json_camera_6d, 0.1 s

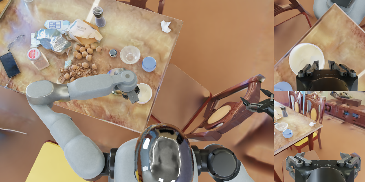R 525 8 1085, -31 -54 78, 92 -38 10, 102. L -19 33 1308, 12 26 96, -89 46 -2, 29. Camera 1337, 0 -31 -95
{"right": {"position": [0.525, 0.008, 1.085], "rotation": [-0.239, -0.751, -0.616, 0.920, -0.378, 0.104], "gripper": 0.102}, "left": {"position": [-0.019, 0.033, 1.308], "rotation": [0.447, 0.848, -0.285, -0.887, 0.462, -0.015], "gripper": 0.029}}

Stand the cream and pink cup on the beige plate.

{"right": {"position": [0.525, 0.008, 1.085], "rotation": [-0.239, -0.751, -0.616, 0.920, -0.378, 0.104], "gripper": 0.102}, "left": {"position": [-0.018, 0.036, 1.324], "rotation": [0.448, 0.848, -0.282, -0.887, 0.462, -0.019], "gripper": 0.026}}
